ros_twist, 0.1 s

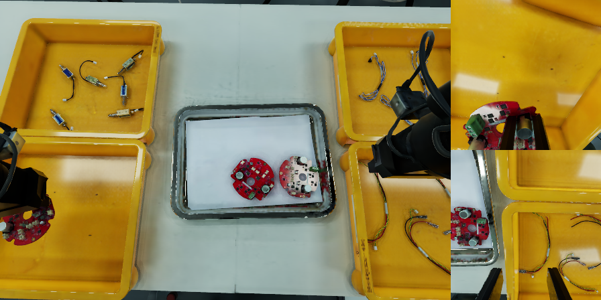R 238 -271 138, -1 0 -100, 4 -100 0, 47. L 164 356 113, -11 -7 -99, 24 -97 5, 15. Camera 125 11 589, 29 1 -96, 2 -100 -1

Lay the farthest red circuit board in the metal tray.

right_twist: {linear: {x: 0.000, y: 0.000, z: 0.000}, angular: {x: 0.00, y: 0.00, z: 0.00}}
right_gripper: {position: 0.048}
left_twist: {linear: {x: 0.080, y: -0.273, z: 0.001}, angular: {x: 0.00, y: 0.00, z: 0.00}}
left_gripper: {position: 0.000}
